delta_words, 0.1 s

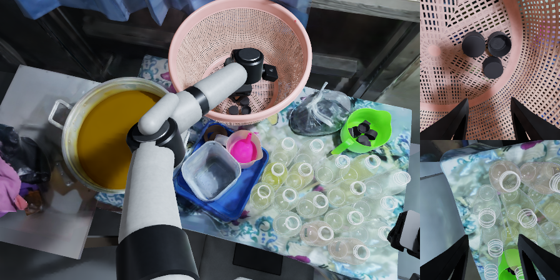R 316 645 -11, -5 100 -6, -89 -2 45, 48. L -6 806 407, -10 99 -11, 13 -9 -99, 42. Camera 919, -10 95 31, 99 10 0

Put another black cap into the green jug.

R right 0 tipaway 0 open 1 L left 1 down 27 near 1 ccw 1 tipleft 1 open 1
